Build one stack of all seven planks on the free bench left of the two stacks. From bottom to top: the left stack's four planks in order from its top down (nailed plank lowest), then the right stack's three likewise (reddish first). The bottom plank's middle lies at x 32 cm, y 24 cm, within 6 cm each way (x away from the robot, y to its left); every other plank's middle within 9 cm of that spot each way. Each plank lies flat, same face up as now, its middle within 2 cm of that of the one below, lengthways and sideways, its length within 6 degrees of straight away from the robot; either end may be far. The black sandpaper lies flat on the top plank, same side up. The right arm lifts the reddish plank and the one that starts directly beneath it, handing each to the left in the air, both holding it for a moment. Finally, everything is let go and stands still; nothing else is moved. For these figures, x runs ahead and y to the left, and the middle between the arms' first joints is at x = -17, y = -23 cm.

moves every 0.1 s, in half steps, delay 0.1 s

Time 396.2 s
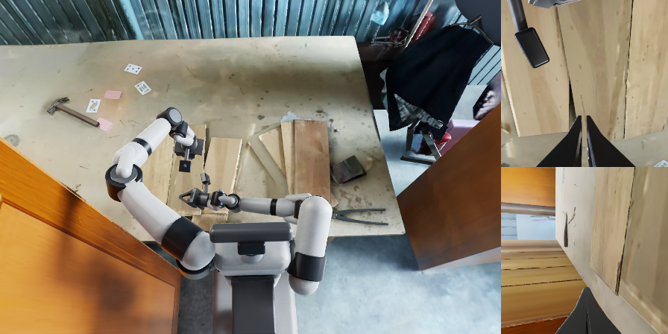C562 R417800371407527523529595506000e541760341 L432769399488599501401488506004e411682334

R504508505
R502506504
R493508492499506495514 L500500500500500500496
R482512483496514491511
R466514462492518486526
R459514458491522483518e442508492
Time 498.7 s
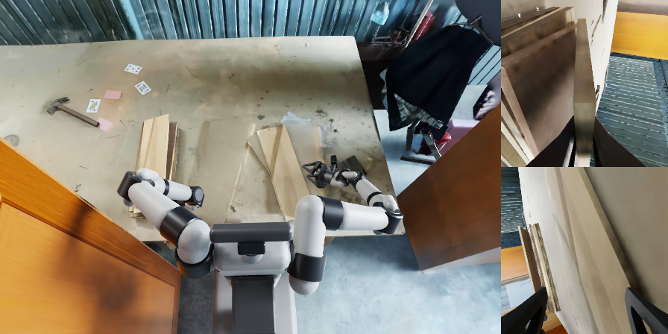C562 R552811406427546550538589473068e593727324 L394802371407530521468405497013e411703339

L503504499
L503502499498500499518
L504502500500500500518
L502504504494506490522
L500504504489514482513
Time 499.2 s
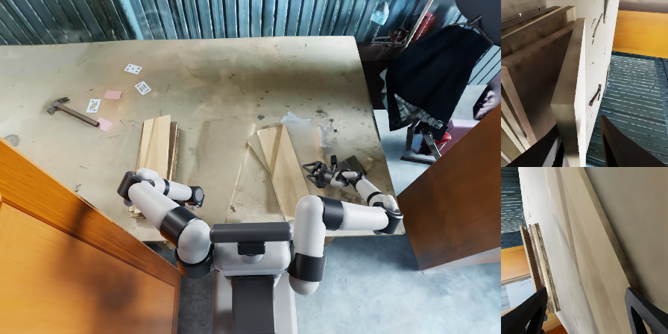C562 R552811406427546550538589473068e593727324 L395803372409534523465406500035e410701338

L495500504487516479519
L490498506488516481513
L492498507488516481519
L494498506487516479513
L494498506487516479518e472482461
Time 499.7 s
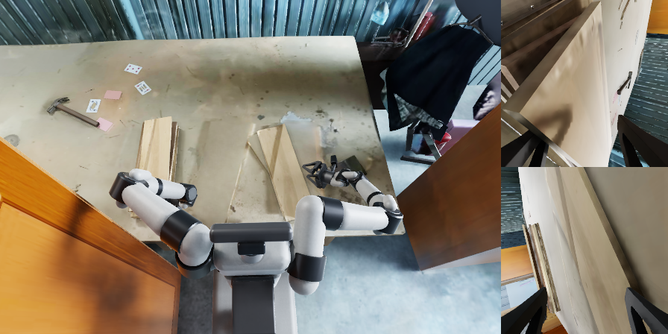C562 R552811406427546550538589473068e593727324 L395804373420552530451414516061e408696335

L493498505489516480513e468488459
L492502498494506487507
L494504487
L492500493
L484500491
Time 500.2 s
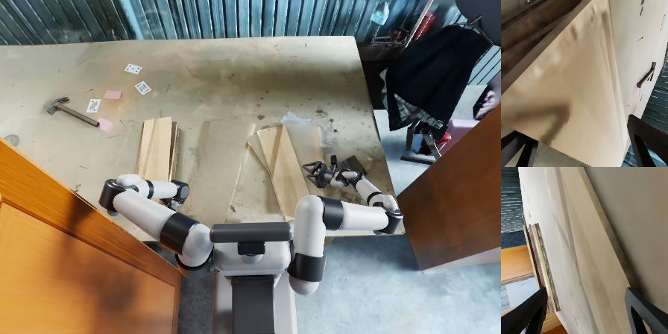C562 R552811406427546550538589473068e593727324 L394804375429562533443422525076e404693328

L480500491
L479500493e483508481
L502492497e484506484
L521486496
L545470486503498511500
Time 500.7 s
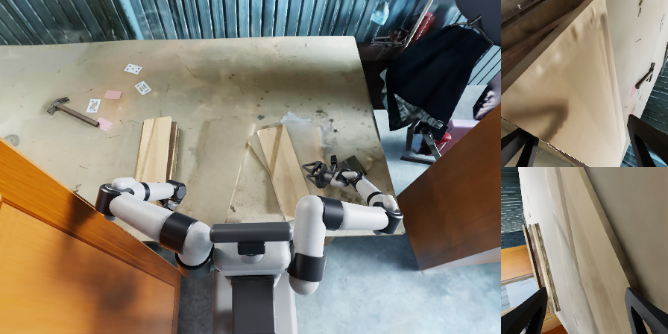C562 R552811406427546550538589473068e593727324 L393803373429562533443422526076e402693327

L555450488510498522500
L593456512504492500500
L612466534495482476500
L625462560492478466500
L626466558488476461500
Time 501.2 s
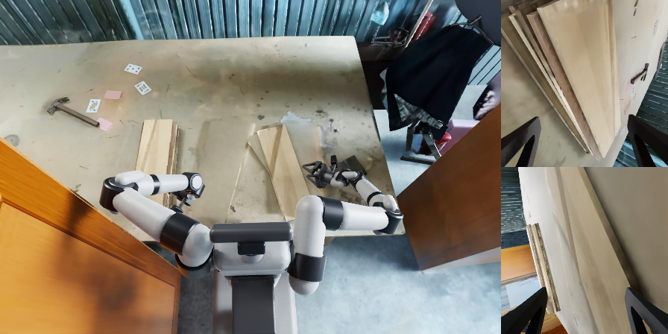C562 R552811406427546550538589473068e593727324 L412794377428564527439423520076e405691331

L626476554487476458500
L630480551488476456500
L632494539490478457500
L635508529492478458500e541518544
L640528513493480459495e539530541
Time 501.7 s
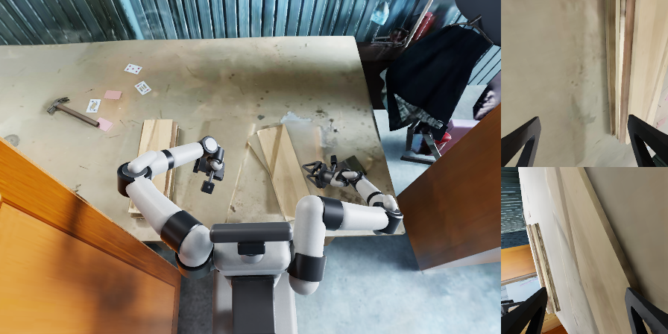C562 R552811406427546550538589473068e593727324 L448788392456589507411455508076e415694342

L644536511495482460495
L647544501498482460493
L644550495498482460500
L645550493498484460494
L649548498498482460500
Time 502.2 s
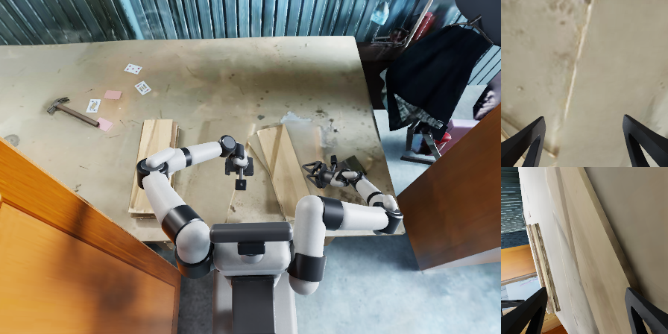C562 R552811406427546550538589473068e593727324 L484797394488599504401489493066e423705351

L646548499499482462494
L645548496499484462500
L627550497498486467495
L605552498500488472500
L559556497500492484500
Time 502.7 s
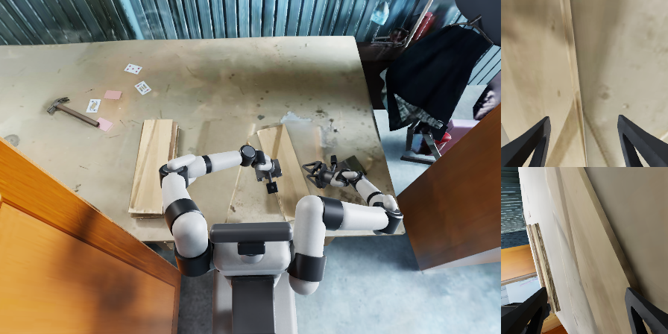C562 R552811406427546550538589473068e593727324 L516809395518598505404518480057e433721355

L528558495498496492500
L508550498
L502546497
L505524496
L507508492
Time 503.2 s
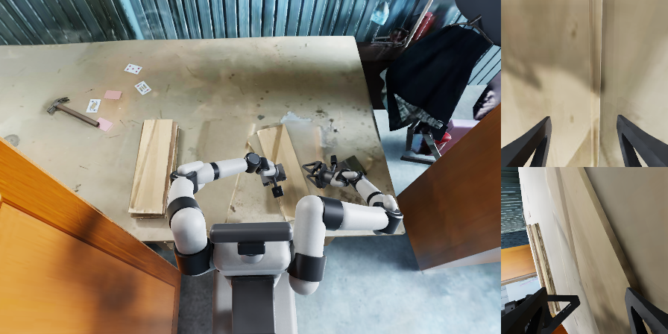C562 R552811406427546550538589473068e593727324 L519819396521598505405521477057e438730355

L505502496
L502502497
L502502497
L502502497
L502502497
L502502497
hold
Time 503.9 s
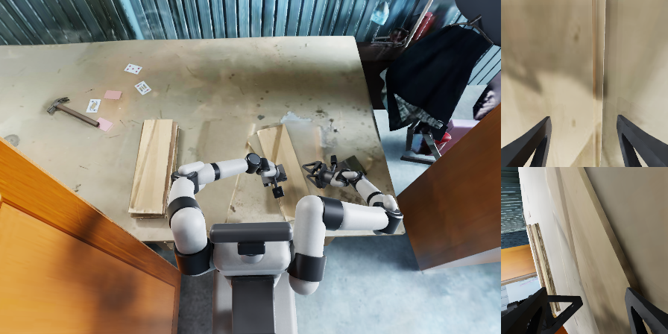C562 R552811406427546550538589473068e593728324 L520819395521598505405522478057e439730355

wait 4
R502516501 L502510497
R505532503501498498500 L505518496
R496530500 L506518497
R480514498 L509512501
R478504499 L513504505
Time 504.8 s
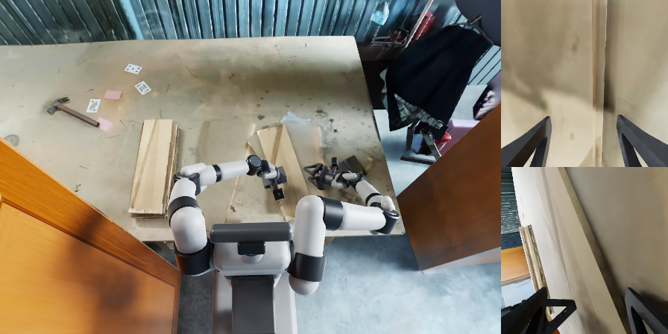C562 R553817406428548550539588472068e592730324 L521823394521598504405522477057e440732355

R478502499 L519498506
R476502498 L519496506
R480500498 L518494508
R485500498 L511496509
R487500499 L508498507
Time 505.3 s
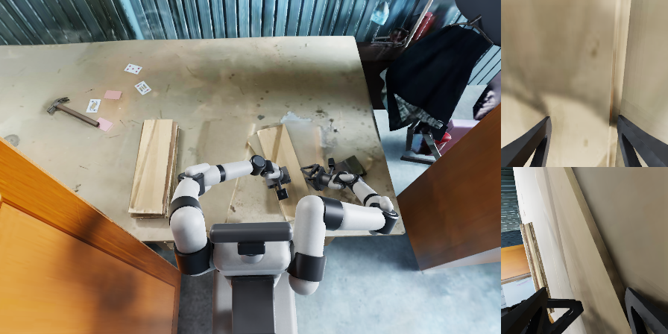C562 R551817406427547550539588474068e592731324 L524823395521598504405522478057e443733355

R485500489 L505496499
R485500482 L504494489
R484500472e512498479 L501496478
R486500464e513496477 L501496470
R484504459 L500494468
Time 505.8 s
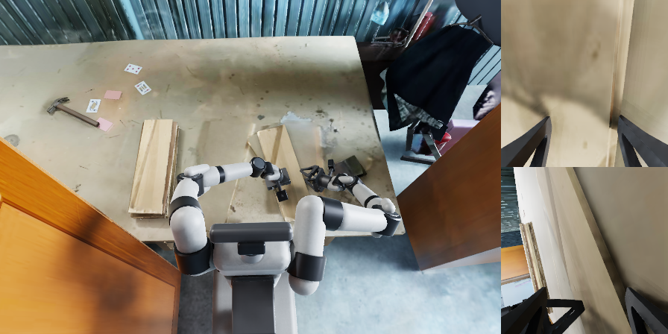C562 R550817403428547551540588475068e593730322 L524824392521598504405521477057e442733355

R486502460 L500494468
R486504460 L500494468
R484502459 L500494468
R484500459 L500492468
R483500458 L500492468
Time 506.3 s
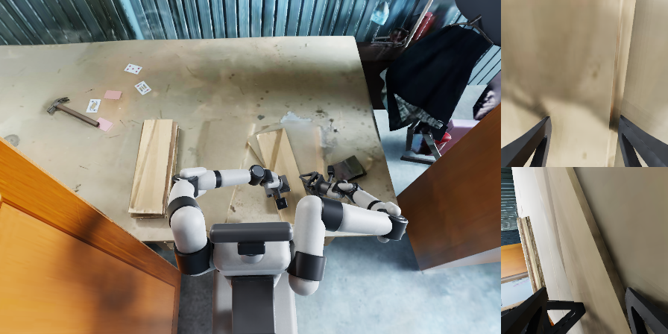C562 R549817396428548550541588474069e595726318 L523824384521598504405521477057e438733354

R483502461 L502492469
R483500461 L502492469
R484500459 L502492469
R484500459 L500492468
R483500461 L501492470
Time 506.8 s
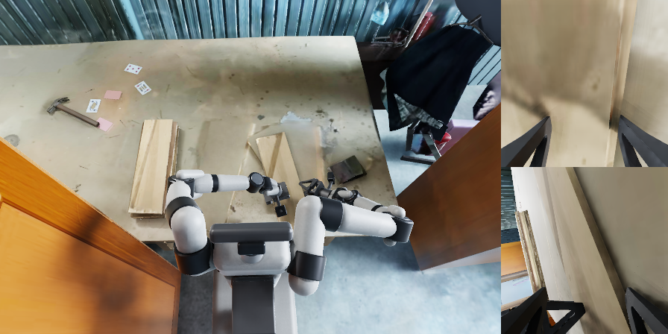C562 R548817387428548550540588474069e597722315 L521824375521598504405521477057e434733352

R483500461 L500492472
R483498461 L500492472
R482498460 L501494470
R483500461 L501492470
R484500459 L501492470
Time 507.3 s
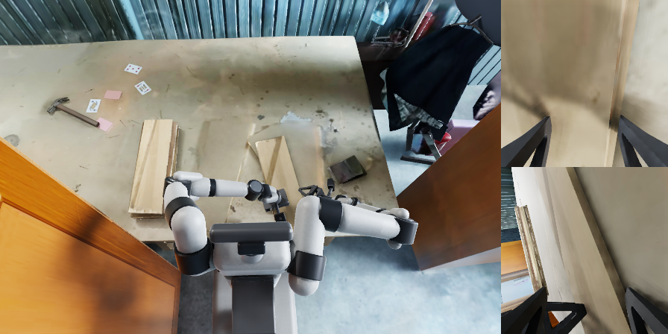C562 R547817379428548551540588474069e598718312 L520824367520598503405521477057e431733351

R485500457 L501492470
R483500458 L500494472
R482500460 L501492470
R482498460 L501492470
R482496460 L503492471
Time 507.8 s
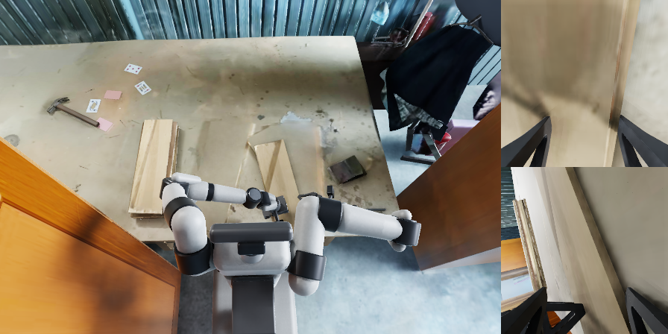C562 R545818372428548551540588474069e598716310 L519824360520598504405521477057e429733350

R483498458 L503492471
R483498458 L503492471
R483498461 L503492471
R482498460 L502494469
R483498458 L503494467
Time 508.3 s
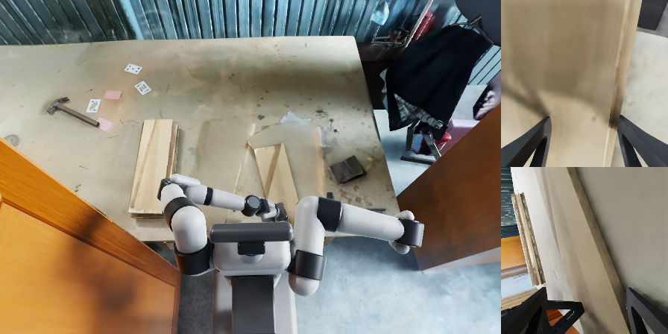C562 R544818364428548551540588474069e599713308 L518824352520598504405521477057e428733349

R482498462 L503494471
R484498468 L504492477
R485498478 L504492489
R486498485 L506494494
R485498489 L505494499
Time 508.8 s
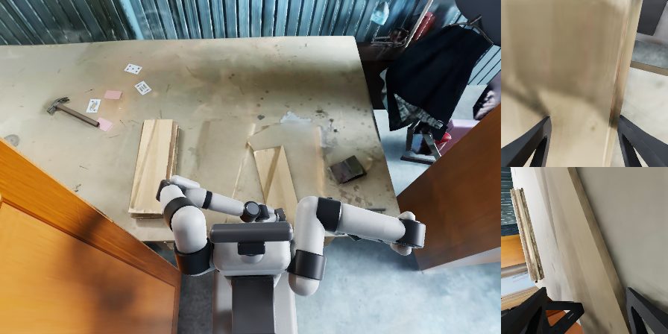C562 R544818359428548551540588474068e599711307 L517824348520598504405521477057e427734348

R485498489 L505494499
R493492492 L498490496
R503486495 L490484497
R515478502 L479478500
R526472510 L468474503
R532476493503490502500 L435454532503504506500
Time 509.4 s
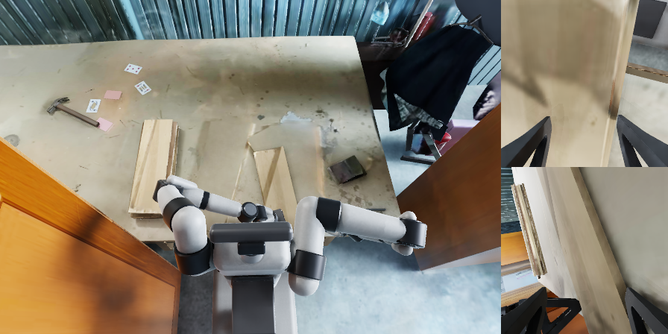C562 R545816356426547548538588472069e599709307 L515820346522597503405522477057e423728347

R529480473505482503500 L411432559500508512500
R533492450505472503500 L401418584501508514500
R534498437504466505500 L398416585503508515500
R533500431504466505507 L397418575501508514500
R529500429504466505507 L400416574501506514500
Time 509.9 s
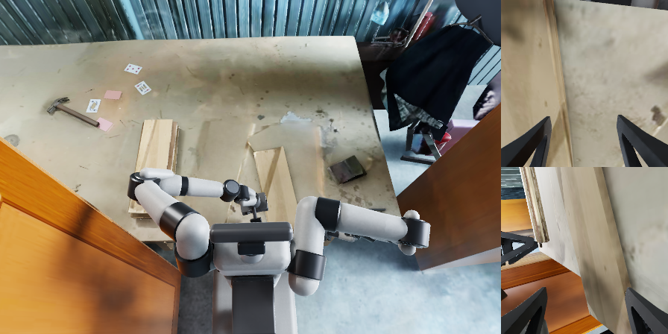C562 R549813342413540529538592485071e599706306 L492802361513599500402513488057e411707342

R530500427503466506506 L398414577503506515500
R531502430503466506500 L395416578503506515500
R529504434504466505500 L395416578501506514500
R527504437504468505500 L398416577501506514500
R521518464503480502500 L401414577502506513500
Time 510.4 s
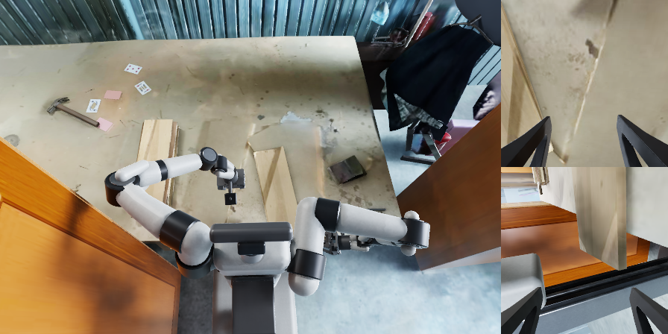C562 R554813321406534500534594498077e599708306 L468782378501600499400501497057e406691334

R515530486504490500500 L403414573502508513500
R506532501 L403414573502508513500
R498530508 L405414573502506513500
R501518510 L422428559500506512500
R503506511 L444440549502506508500
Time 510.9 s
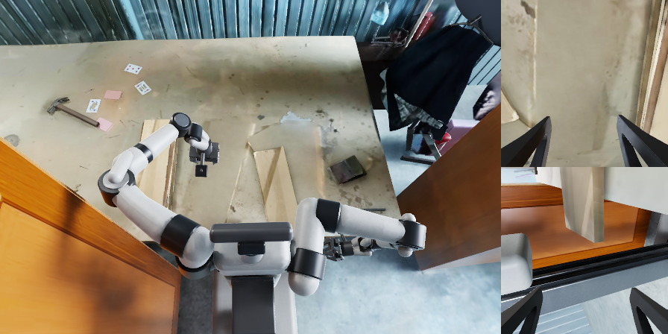C562 R557820318406534496534594499077e599712306 L443762396490600500401490504057e407684332

R504500509 L476466526
R504500509 L494484510
R504500509 L502494501
R506500510 L502494501
R504500509 L502494501
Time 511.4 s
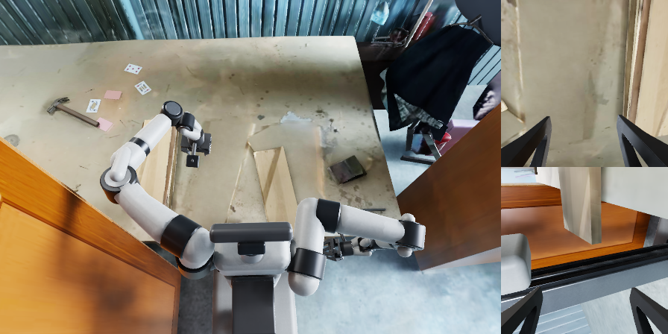C562 R557820318406534496534594500077e599713307 L440759399489599501401489505057e409683333

R503500506 L502494501
R500500504 L502496501
hold
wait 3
R495500509500506500500
R489502515500510500500
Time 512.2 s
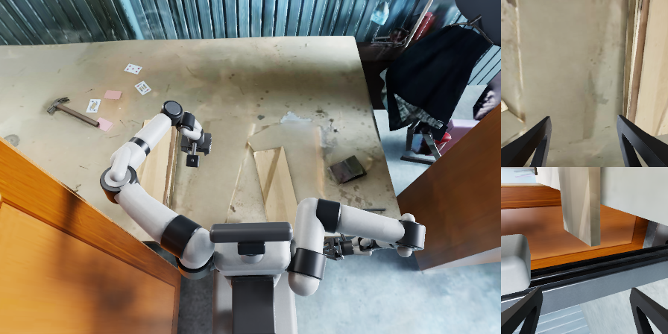C562 R557820319406534497534594501077e599713307 L440758399489599501401489505057e409683333

R478502522499518502500
R472504525498522499500
R465502524499522502500
R467500525499522502500
R468502523498520499500
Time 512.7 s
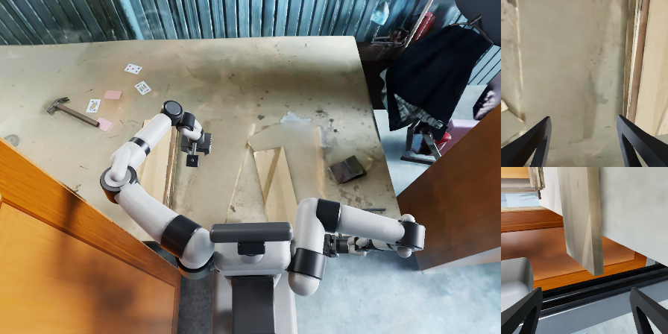C562 R552820326407534513534594496077e599714306 L440758399489599501401489505057e409683333

R465502517497518501500
R464502514499510502500
R461502508
R458500506
R457498507
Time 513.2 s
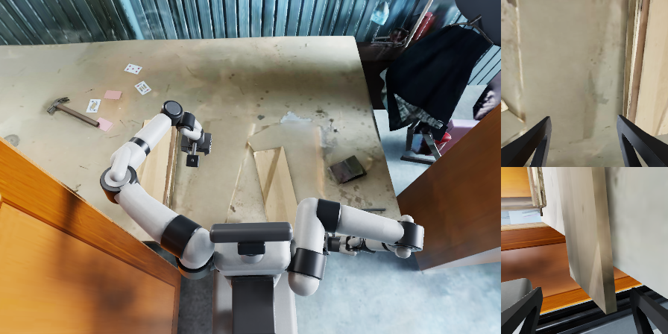C562 R545821329408534519533594493077e599715306 L440758399489599501401489505057e409683333

R464498507
R471498506
R485496505501504503491
R495494504504502505492
R500492500505502507478
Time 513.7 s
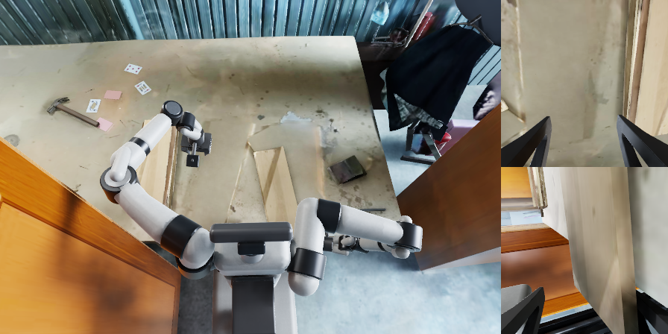C562 R539821331408533520532594494068e599716306 L440758399489599501401489505057e409683333

R502492497507500508482
R503494495506500510473
R504494493506500510483
R504494493507500508475
R502492492507498508484
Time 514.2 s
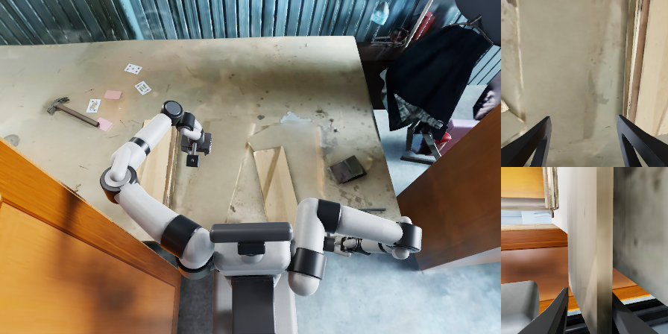C562 R540819330406525522525597500023e599717306 L440758399489599501401489505057e409683333

R500494496505498507485
R499494497502500504493
R498494496501500503489
R499494497499500502490
R498480508502500501490
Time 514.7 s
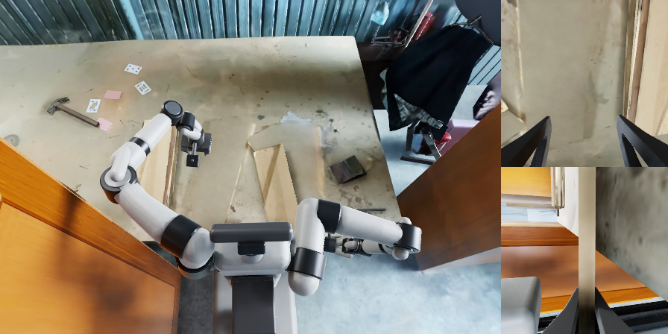C562 R541818330405522522523597503010e599717306 L440758399489599501401489505057e409683333

R496468516
R495452529503502499491
R495442541506502497491
R476440553508502498491
R457444554506502497491
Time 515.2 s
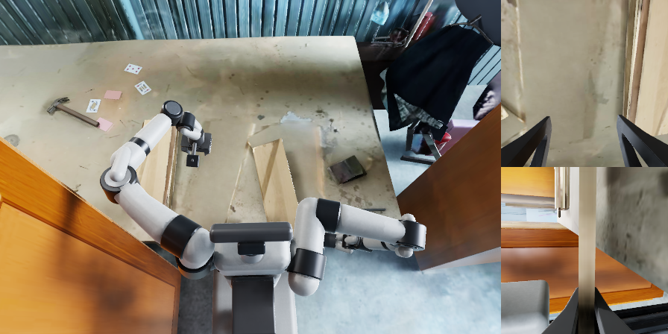C562 R539809335406524522526596505010e599711306 L440758399489599501401489505057e409683333

R431450552504504498491
R411452555503506499491
R401454556
R397452559503504502491
R396452556503504502491
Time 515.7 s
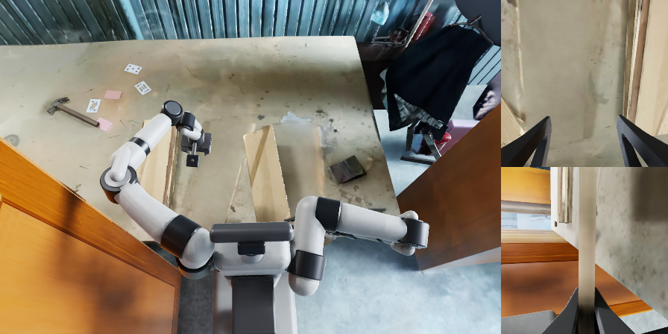C562 R523802346408529525531595505010e599708307 L440758399489599501401489505057e409683333

R397452554503504502491
R394458548
R389458545505502503491
R386460538504502505491
R383460532504502505491
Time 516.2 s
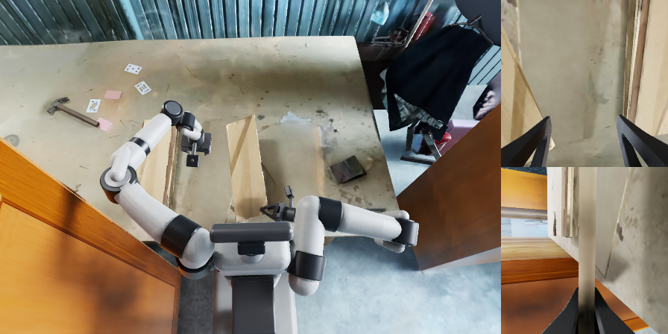C562 R496796357410532528535594504010e596721312 L440758399489599501401489505057e409683333

R380466524503500506491e466574543
R377468517502500508491e457578547
R377474513503498506491
R382474517504500505491
R378476508503500506491
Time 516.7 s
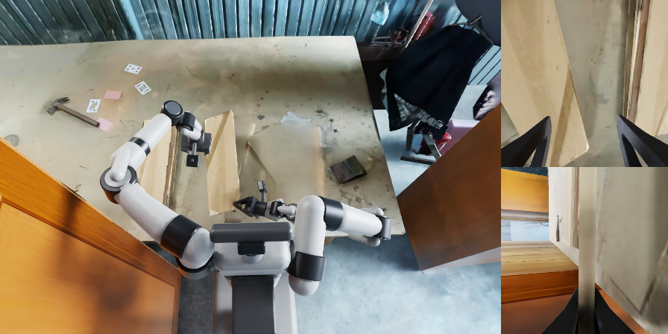C562 R469794362410532529535594505010e585741322 L440758399489599501401489505057e409683333

R377478501503498506491
R377478501501498505491e413562547
R380476505501498505491e408548551
R379468509503498506491
R378466511505500507491
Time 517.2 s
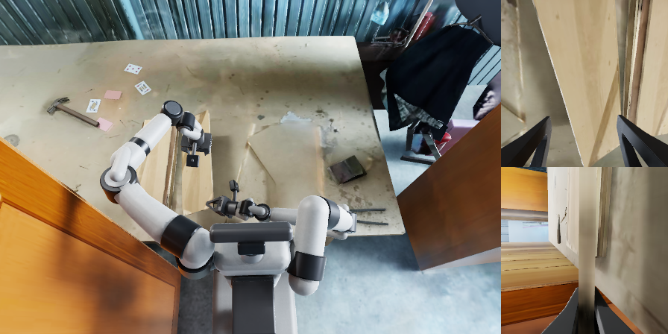C562 R442795363410533529535593504010e565757331 L440758399489599501401489505057e409683333

R377470505503500506491
R378472499500498507491e393508542
R378472499500498507491e391494546
R378466504503498506491
R386462510505500507491
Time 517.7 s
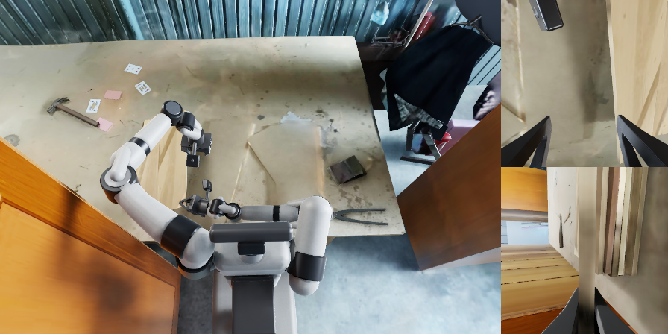C562 R414795365410533529536593504010e541762339 L440758399489599501401489505057e409683333

R392470503502498508491
R428494498500498507491e434482515
R457506498500498507491e461478517
R480510498
R488504505500500504491
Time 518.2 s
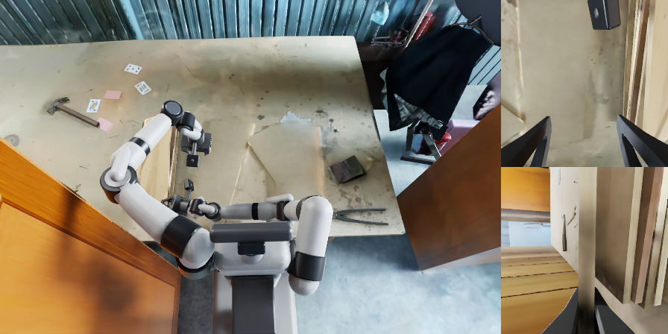C562 R400799365410532529535594504010e525760341 L440758399489599501401489505057e409683333

R489492498
R490488497
R492488498e496492507
R492488498
R493486496
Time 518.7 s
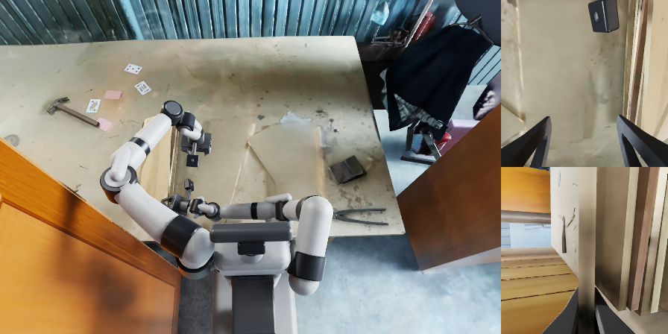C562 R400799366410531529534594503010e524760342 L440758399489599501401489505057e409683333

R495490497
R494490494
R495490497
R497492498
R498494499
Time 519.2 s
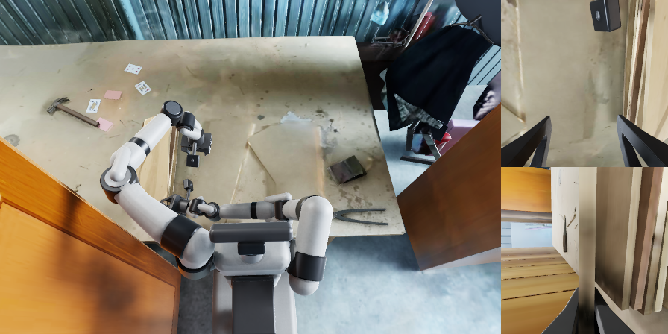C562 R399799365409531529533594503010e524759342 L440758399489599501401489505057e409683333

R499496502
R499496502
hold
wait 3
R493504500502500504491
R487508499503500506491
